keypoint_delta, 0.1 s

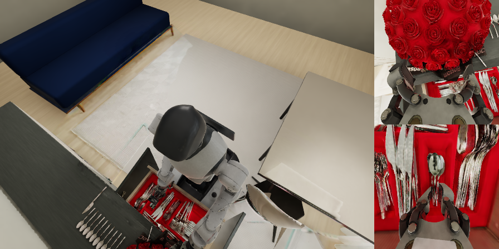R -213 1393 233, -29 86 -42, -83 0 56, 13. L -53 1160 -120, -59 57 -57, -68 2 73, 121. Camera 1398, 0 85 53, 100 0 0

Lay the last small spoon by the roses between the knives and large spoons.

R500467499494496500501496495
